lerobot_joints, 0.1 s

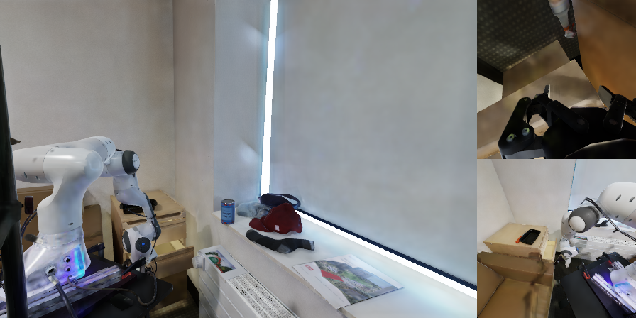R joints 28 83 -7 -96 140 139 -142, 450 220 -273, 30 53 -79, -56 77 31, 86. Camera -399 -800 540, 89 43 -13, 44 -90 2
{"j1.pos": 28.0, "j2.pos": 83.2, "j3.pos": -6.8, "j4.pos": -95.8, "j5.pos": 139.5, "j6.pos": 139.2, "j7.pos": -142.3, "grip.pos": 100}

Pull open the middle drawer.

{"j1.pos": 25.2, "j2.pos": 82.5, "j3.pos": -10.0, "j4.pos": -98.5, "j5.pos": 138.5, "j6.pos": 137.3, "j7.pos": -143.2, "grip.pos": 100}
